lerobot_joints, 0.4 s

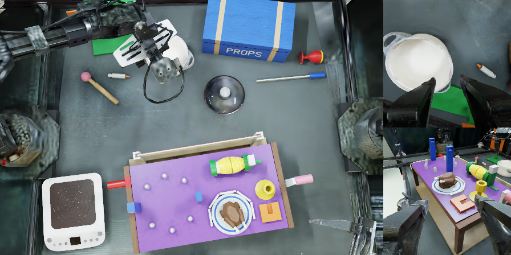R joints 81 10 36 -78 95 138, -241 -220 202, 34 94 -9, 94 -34 1, 63. L joints 29 12 10 0 65 86, 207 119 103, 1 -2 -100, -54 84 -2, 33. Camera -163 12 949, 21 1 -98, -2 -100 -1
{"right_j1.pos": 81.0, "right_j2.pos": 9.9, "right_j3.pos": 36.1, "right_j4.pos": -78.0, "right_j5.pos": 94.8, "right_j6.pos": 137.6, "right_grip.pos": 99, "left_j1.pos": 28.9, "left_j2.pos": 12.2, "left_j3.pos": 10.1, "left_j4.pos": 0.2, "left_j5.pos": 65.0, "left_j6.pos": 85.6, "left_grip.pos": 52}

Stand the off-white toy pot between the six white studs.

{"right_j1.pos": 81.0, "right_j2.pos": 9.9, "right_j3.pos": 36.1, "right_j4.pos": -78.0, "right_j5.pos": 94.8, "right_j6.pos": 137.6, "right_grip.pos": 100, "left_j1.pos": 29.6, "left_j2.pos": 13.1, "left_j3.pos": 10.8, "left_j4.pos": 0.0, "left_j5.pos": 65.2, "left_j6.pos": 85.8, "left_grip.pos": 50}
